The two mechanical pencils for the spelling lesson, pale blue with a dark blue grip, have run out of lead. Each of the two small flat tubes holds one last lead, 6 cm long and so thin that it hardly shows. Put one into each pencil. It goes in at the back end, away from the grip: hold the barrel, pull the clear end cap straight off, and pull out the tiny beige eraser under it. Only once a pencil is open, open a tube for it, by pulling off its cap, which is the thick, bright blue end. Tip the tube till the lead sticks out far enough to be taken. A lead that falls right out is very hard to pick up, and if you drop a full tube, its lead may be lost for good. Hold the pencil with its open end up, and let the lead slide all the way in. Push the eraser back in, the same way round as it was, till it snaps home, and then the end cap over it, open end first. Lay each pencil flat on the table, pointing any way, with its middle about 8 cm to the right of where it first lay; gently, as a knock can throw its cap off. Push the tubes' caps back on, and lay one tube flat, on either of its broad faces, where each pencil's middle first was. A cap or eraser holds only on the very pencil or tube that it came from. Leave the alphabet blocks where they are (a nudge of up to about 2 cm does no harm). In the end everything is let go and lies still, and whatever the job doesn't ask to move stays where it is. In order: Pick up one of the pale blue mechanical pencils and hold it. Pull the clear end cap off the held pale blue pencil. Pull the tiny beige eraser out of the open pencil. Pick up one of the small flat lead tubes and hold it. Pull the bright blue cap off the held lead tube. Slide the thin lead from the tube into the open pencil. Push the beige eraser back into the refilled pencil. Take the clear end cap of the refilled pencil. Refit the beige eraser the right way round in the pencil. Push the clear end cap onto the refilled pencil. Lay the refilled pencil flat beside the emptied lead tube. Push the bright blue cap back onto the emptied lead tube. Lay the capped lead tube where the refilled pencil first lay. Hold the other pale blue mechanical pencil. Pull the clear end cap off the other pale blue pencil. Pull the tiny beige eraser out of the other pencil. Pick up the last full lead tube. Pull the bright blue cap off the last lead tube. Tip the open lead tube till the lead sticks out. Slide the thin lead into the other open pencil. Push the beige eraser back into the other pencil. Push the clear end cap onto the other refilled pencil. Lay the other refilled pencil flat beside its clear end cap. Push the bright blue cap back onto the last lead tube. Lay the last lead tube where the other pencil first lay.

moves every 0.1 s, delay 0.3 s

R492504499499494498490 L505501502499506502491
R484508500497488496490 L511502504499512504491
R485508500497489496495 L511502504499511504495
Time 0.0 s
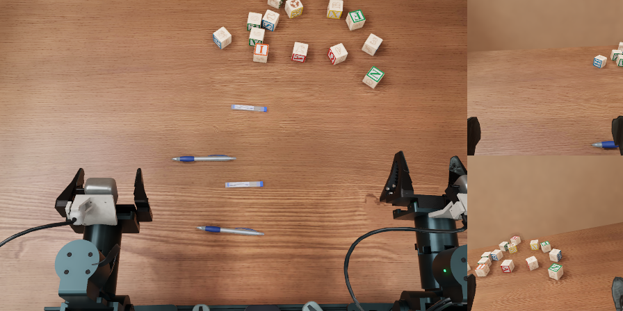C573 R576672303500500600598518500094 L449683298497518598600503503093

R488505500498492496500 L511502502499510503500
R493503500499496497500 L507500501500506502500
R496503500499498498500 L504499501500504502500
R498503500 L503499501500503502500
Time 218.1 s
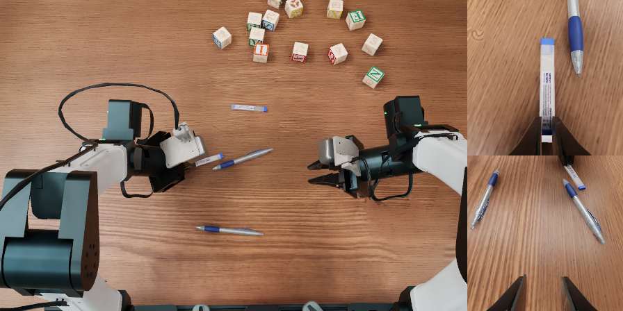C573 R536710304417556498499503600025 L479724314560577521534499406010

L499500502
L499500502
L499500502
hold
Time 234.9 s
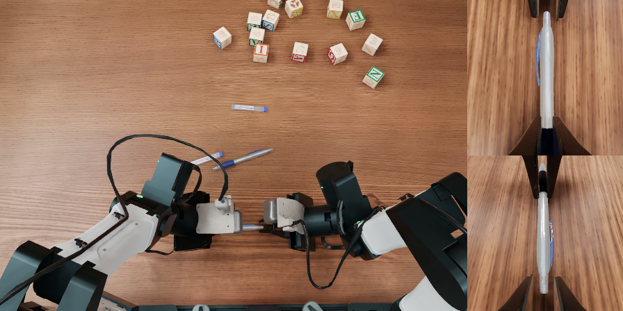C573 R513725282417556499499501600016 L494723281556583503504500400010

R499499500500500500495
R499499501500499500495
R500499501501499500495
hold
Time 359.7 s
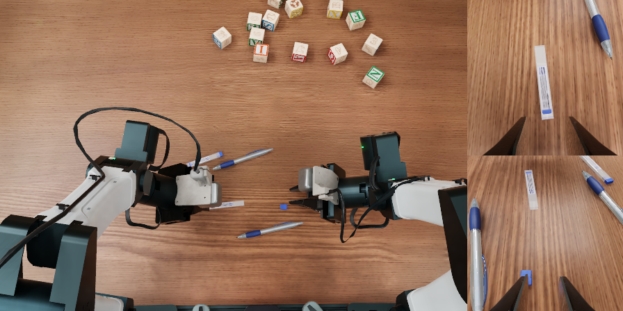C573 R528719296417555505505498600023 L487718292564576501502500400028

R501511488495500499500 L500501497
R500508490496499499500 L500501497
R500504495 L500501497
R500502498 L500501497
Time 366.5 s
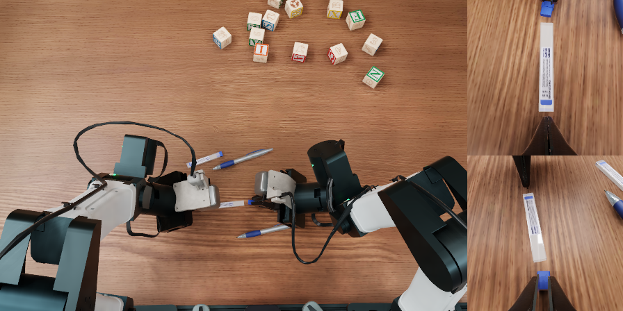C573 R510725294418557505508502600008 L486724291563577507514498401000

R499499500500502500500
R498499500500503500500
R498500499500504500500
R499502496499505500500
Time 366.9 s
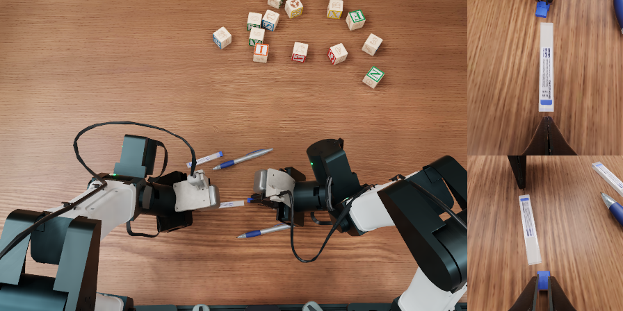C573 R509725295418557506508501600008 L486724291563577507514498401000

R502503494498504500500
R504505493497503499500
R505505494
R504504494
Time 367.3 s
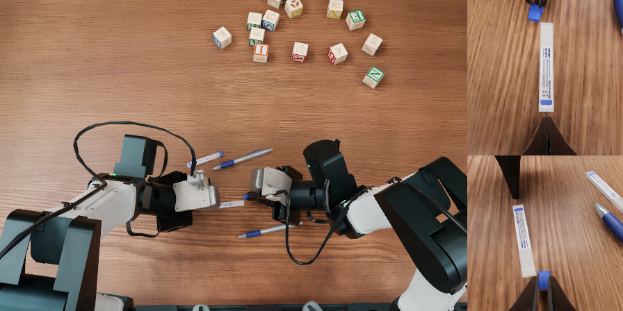C573 R507724296418556510511499599008 L486724291563577507514498401000

R504504494
R504504494
R503503495
R502502497
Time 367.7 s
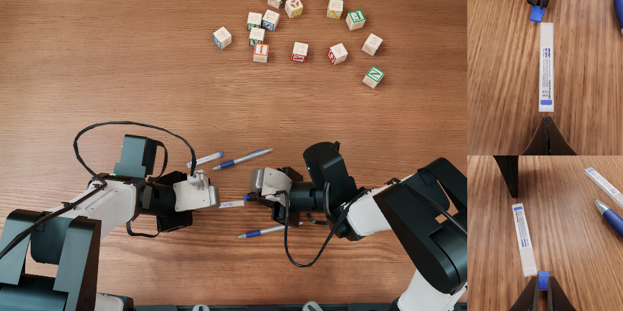C573 R508724296418556510513501599008 L486724291563577507514498401000

hold
hold
hold
R498500499
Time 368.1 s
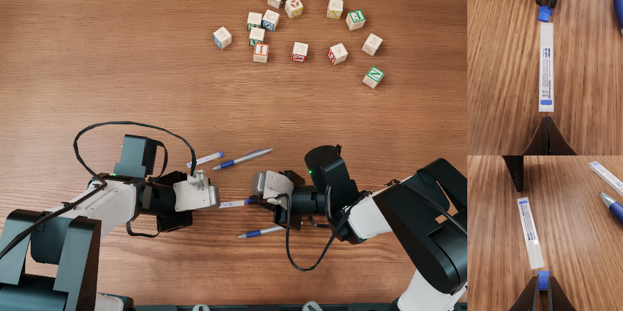C573 R508725295418557510513501599008 L486724291563577507514498401000

R496500499
R496501499
R496501500
R497501500
R497501499
R498501498
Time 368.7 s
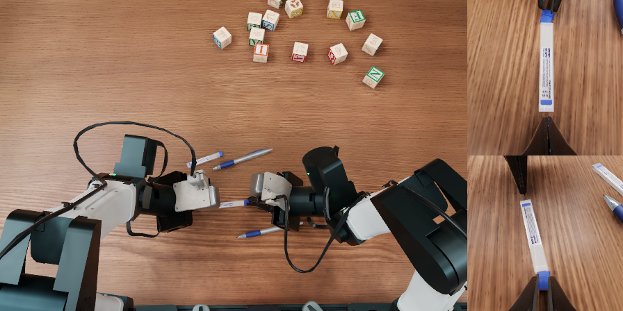C573 R507725294418557510513501599008 L486724291563577507514498401000

R498501498
R498501498
R498501499
R498501499
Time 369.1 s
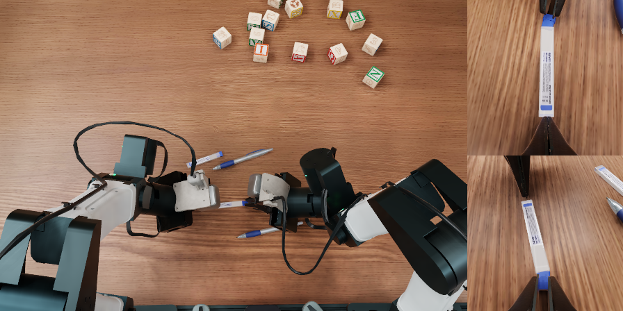C573 R507725294418557510513501599009 L486724291563577507514498401000

R498501500
R497501501
R496501501
R497501501
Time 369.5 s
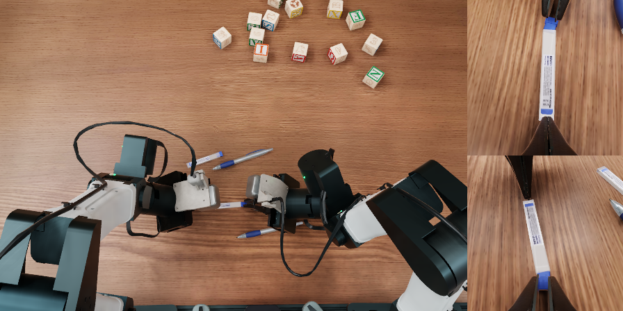C573 R506725293418557510513501599009 L486724291563577507514498401000

R497501501
R498500501
R498501501
R498501501
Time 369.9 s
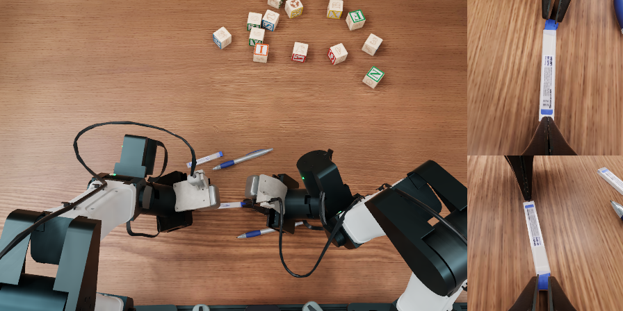C573 R505725293418557510513501599009 L486724291563577507514498401000

R498501501
R498500501
R498500501
R499500501
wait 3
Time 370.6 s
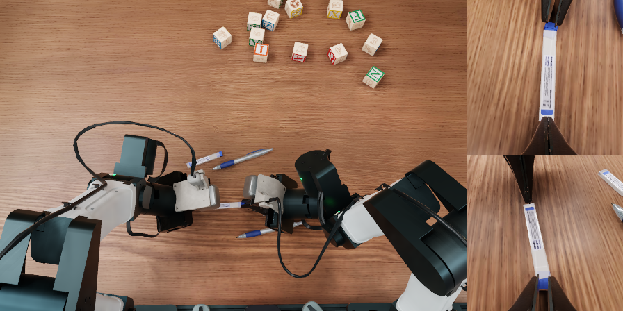C573 R505725293418557510513501599009 L486724291563577507514498401000

R500501500500497500500
R500501499500493499500
R499501499500491500500
R498500500502490501500
R498500501502490501500
R498500501503490501500
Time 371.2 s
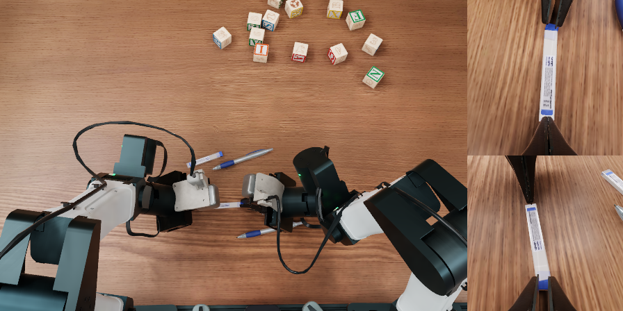C573 R504725293418557508511502599009 L485724292563577508514498401000

R498500501503493501500
R498500501504495501500
R499500501503497501500
R499500501502498501500
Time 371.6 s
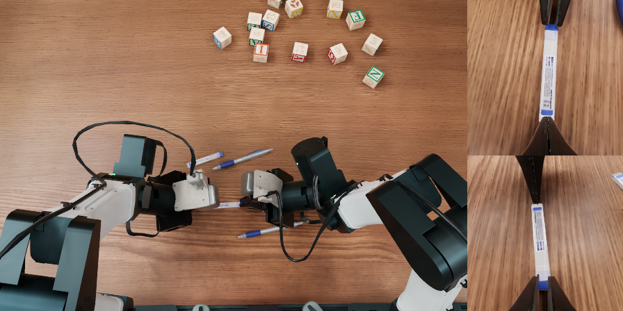C573 R504725293418557499502504600009 L485724292563577508514498401000

hold
R499500501502498500516 L500499499500500500521
R499500501502498500516 L500497498500500500521
R499500501502498501511 L499496498500500500515
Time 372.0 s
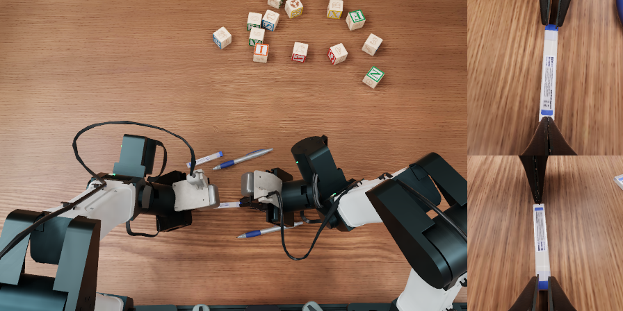C573 R504725293418557499501503600009 L485724292563577508514498401000

L498493500501500500505
L502493502502501500506
R501500500 L505493506503502500500
R504497499500500499500 L510494507504503500500
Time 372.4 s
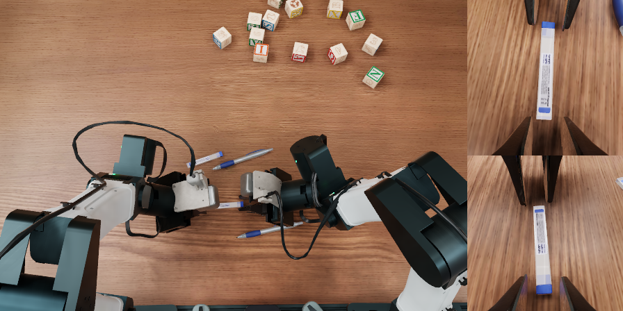C573 R503725293418557498499503600025 L485724291563577506514496401023

R506493498 L514496507503505500500
R519486498500499499500 L512500504502504500500
R531480498500498500500 L507503504
R531478502503498503500 L504504502
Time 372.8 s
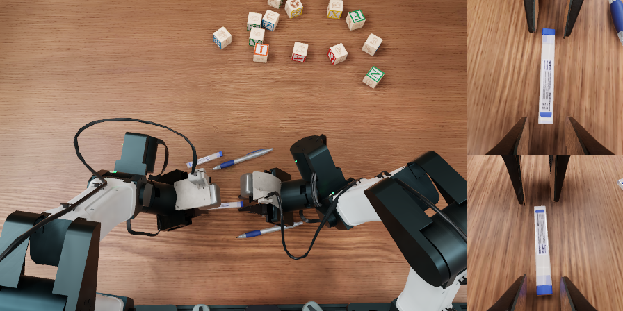C573 R503725293418557497498502600025 L487723291563577506512497401028

R530474503506497506500 L503503501
R532474500505496506500 L502503500
R536472501506496507500 L502503500
R524474504509495508500 L501503499
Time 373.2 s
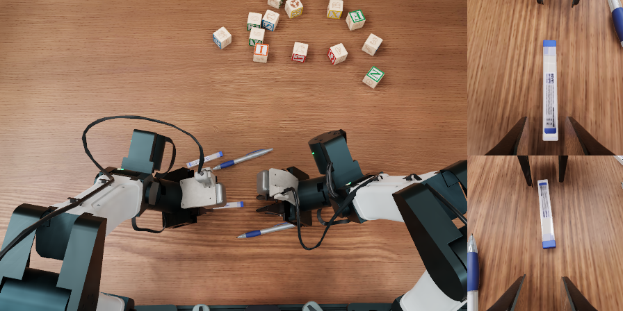C573 R513723292421561495500509600025 L489723292564577505510499400028

R522471511512495509500 L501502499
R523471512511495508500 L501502499
R525472513512496507500 L501502499
R521474514514496507500 L501502499
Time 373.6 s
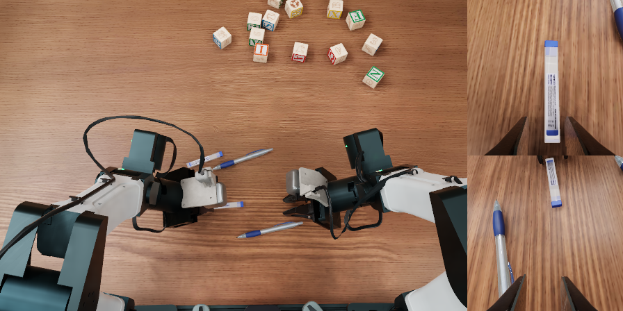C573 R526720291421561492500514599025 L489723293564577506510499401028

R515477512514497506500 L501502499
R512480512512498506500 L500502498
R510482511510499505500 L500502498
R509483512509500505500 L499502498
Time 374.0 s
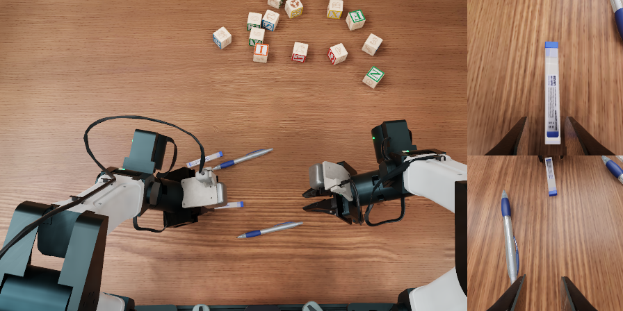C573 R534716292420559492499512599025 L489724293564577506510499400028

R507485511508500504500 L499502498
R506486510506500504500 L499502498
R506487509505501504500 L499502498
R507489509505501504500 L499502498
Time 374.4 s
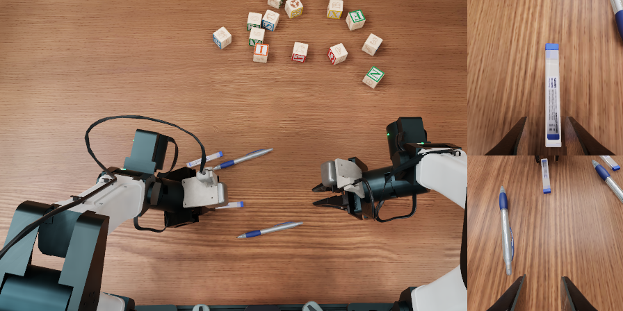C573 R538713294419558494498507600025 L489724293564577506510499400028

R506490507504501504500 L499501498
R503491506504501504500
R501491506503501504500
R500491505503501504500
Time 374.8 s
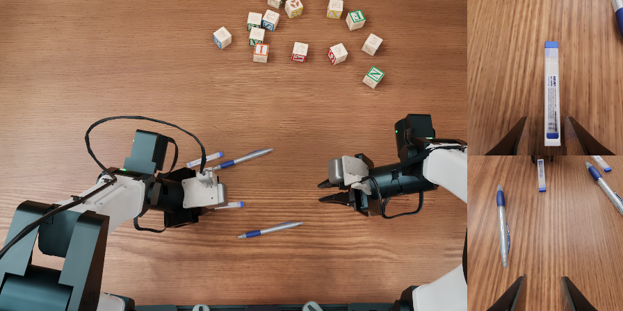C573 R541712296419558495498505600025 L489724293564577506510499400028

R499491505502501503500
R499491505502502503500
R499491505502502503500
R499492504502502503500
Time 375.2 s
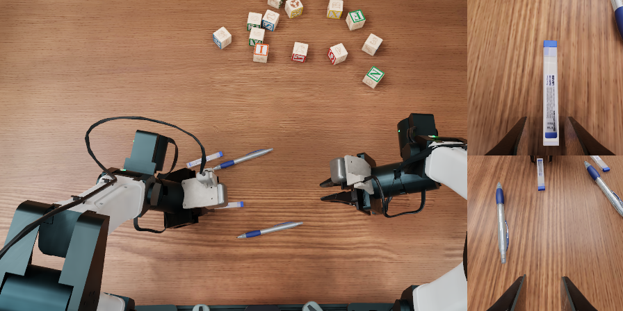C573 R541712296419558496497504600025 L489724293563577505510499400028

R500493503502501502500
R500494503
R500496502
R500497501
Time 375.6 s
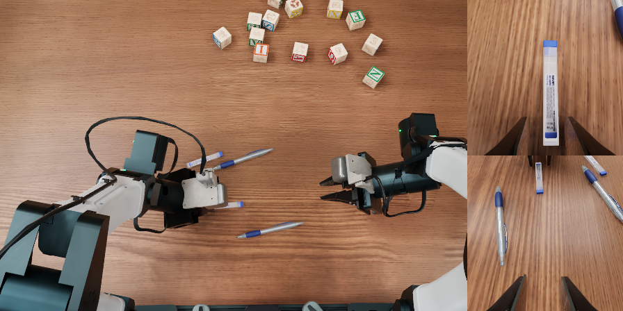C573 R541711297418556497498503600025 L489724293563577505510499400028

hold
hold
hold
L500500500500500500495
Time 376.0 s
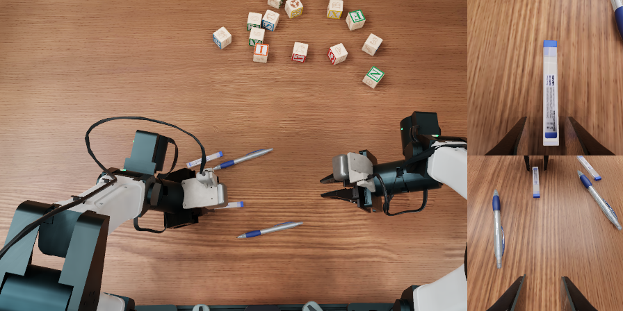C573 R541710297417556498498501600025 L489724293563577505510499400028

L500500500500500500495
L500500500500500500495
L500500500500500500495
L500500500500500500495
L500500500500500500495
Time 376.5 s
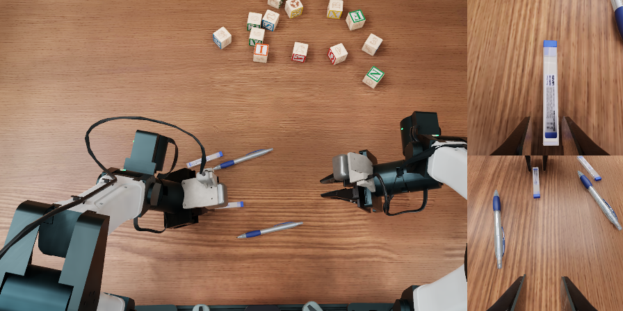C573 R541710297417556498498501600025 L489724293563577505510499400023

L500500500500500500495
L500500500500500500495
L500500500500500500495
L500500500500500500495
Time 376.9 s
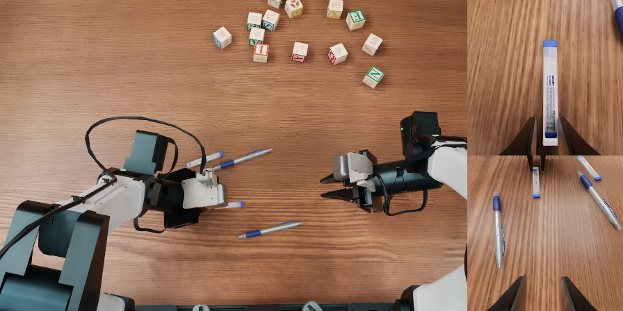C573 R541710297417556498498501600025 L489724293563577505510499400016

L500500500500500500495
L500500500500500500495
L500500500500500500495
L500500500500500500495
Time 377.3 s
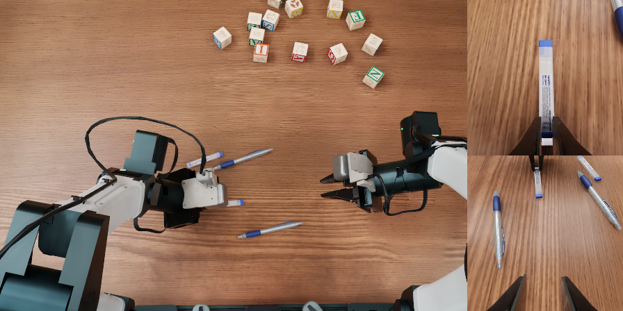C573 R541710297417556498498501600025 L489724293563577505510499400010

L500500500500500500508
hold
hold
hold
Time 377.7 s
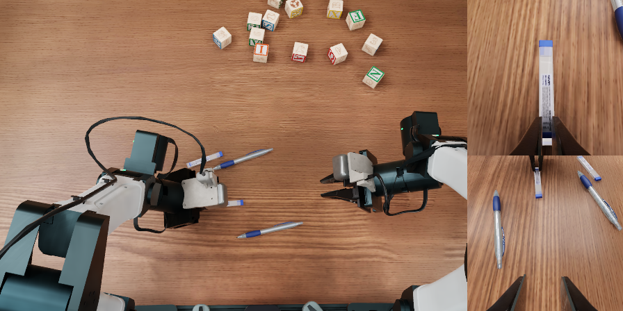C573 R541710297417556498498501600025 L489724293563577505510499400009

hold
L500496500499499500500
L500493499499498500500
L501487496500491500500
L503481493501484500500
L506483482501474500500
L508488474499466500500
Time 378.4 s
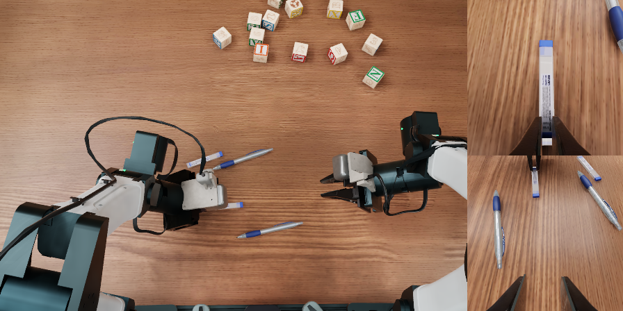C573 R541710297417556498498501600025 L489723291563577505511497401010

L506499471496466500500
L503507477495467500500
L499513488495474501500
L497514496496481501500
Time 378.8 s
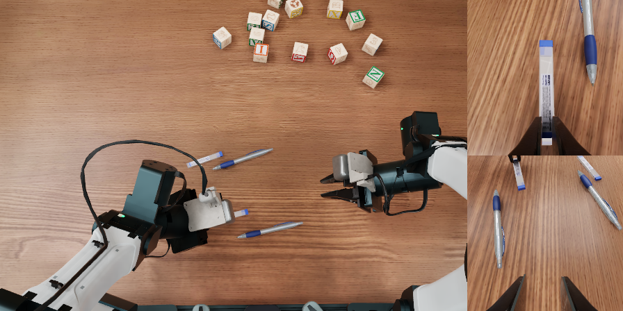C573 R541710297417556498498501600025 L492718283561576521529503404010

L496512503498487501500
L497510503499492501500
L497508502499495502500
L498505502500497501500
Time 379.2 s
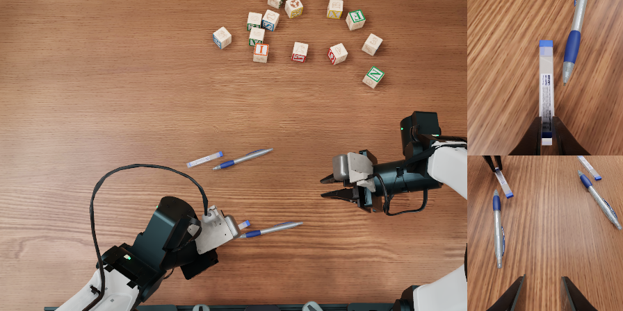C573 R541710297417556498498501600025 L493722276556577530547500412010

L499502503
L499502502
L499502502
L499502502
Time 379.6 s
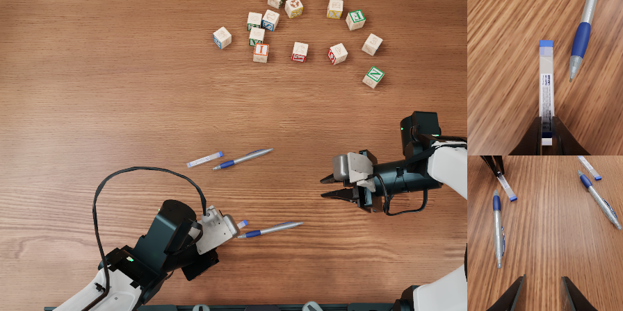C573 R541710297417556498498501600025 L493724276555578531551499414010

L499502502
L498502501
L498502501
L498502500
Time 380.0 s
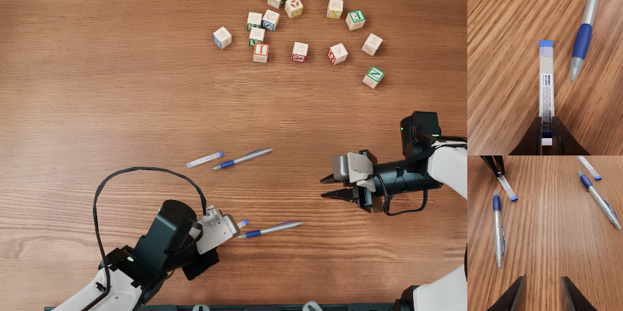C573 R541710297417556498498501600025 L493724277555577532551499414010

L499501500
L499501500
L498501500
L498501499499500501514
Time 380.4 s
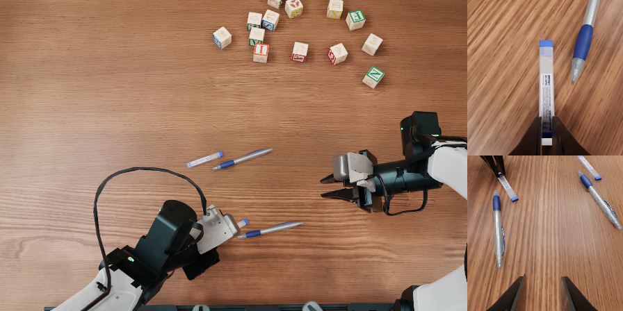C573 R541710297417556498498501600025 L493724277555577532552499414010

L499501499499500501506
L499500500500500501510
L499500500500500501506
L499499499499500500505
L499500499
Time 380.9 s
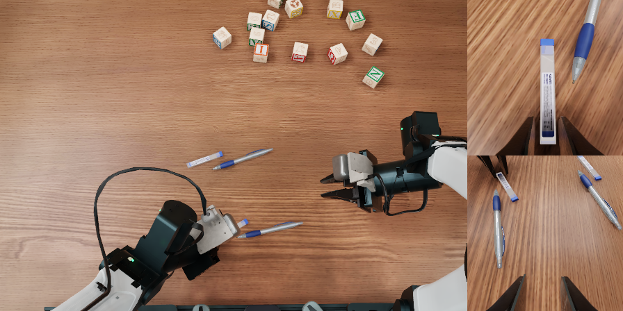C573 R541710297417556498498501600025 L493724277554578532552499415020

L498496498498500501500
L498493496
L496482496499501501500
L494473496499501500500
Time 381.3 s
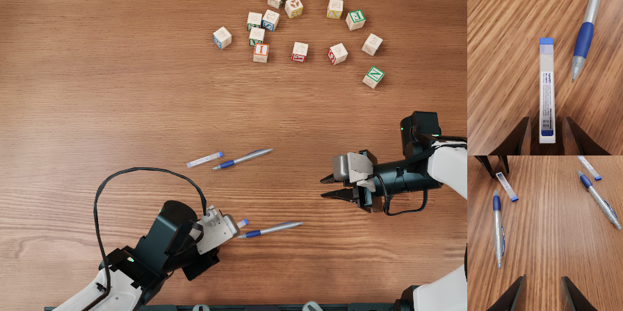C573 R541710297417556498498501600025 L493724277554578532552499415025

L494460499502501497500
L496447506507502494500
L503444513511502491500
L507450514512503490500
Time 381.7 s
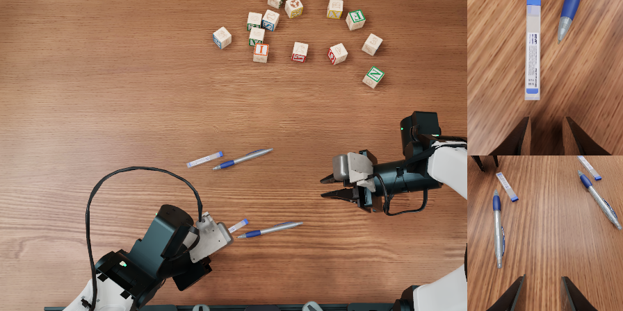C573 R541710297417556498498501600025 L487723270547585525553495415025

L508464511509503492500
L508474509506504493500
L509479508505503494500
L509480507504503494500
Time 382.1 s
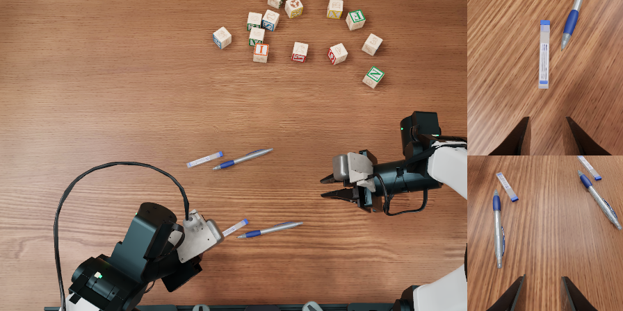C573 R541710297417556498498501600025 L485712271549582530554499416025

L509481506504503494500
L509481507504503494500
L507485505503502496500
L505490503502502497500
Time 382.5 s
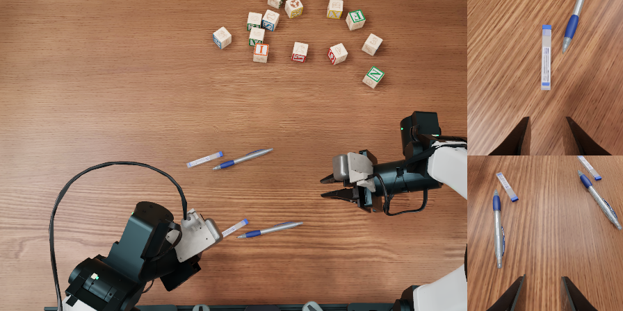C573 R541710297417556498498501600025 L485711272550581531554499416025

L503495502
L501498501
hold
hold
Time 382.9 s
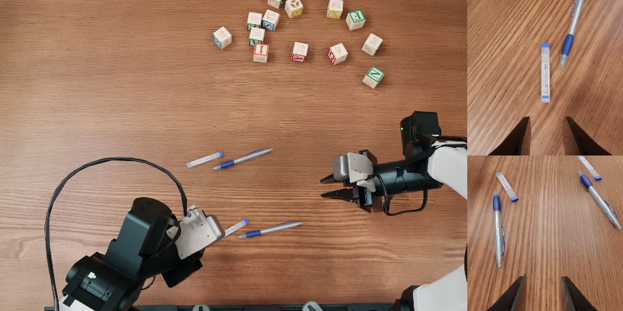C573 R541710297417556498498501600025 L487707273554578532552500414025

hold
hold
hold
hold
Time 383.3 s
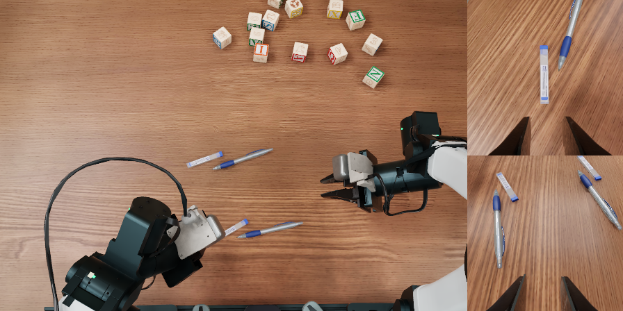C573 R541710297417556498498501600025 L487707273554578532551499414025

hold
hold
hold
hold
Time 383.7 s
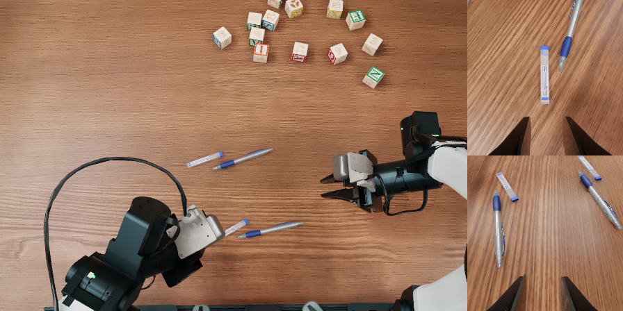C573 R541710297417556498498501600025 L487706273554578532551499414025

hold
hold
hold
hold
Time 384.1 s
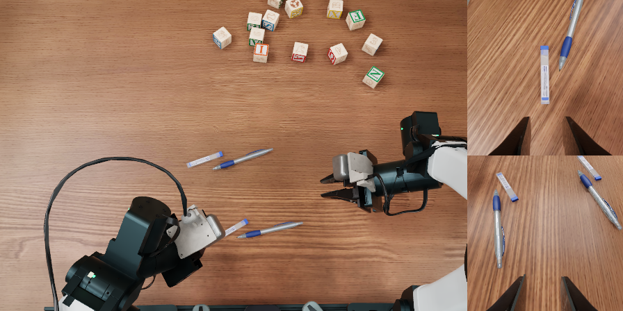C573 R541710297417556498498501600025 L487706273554578532551499414025

done
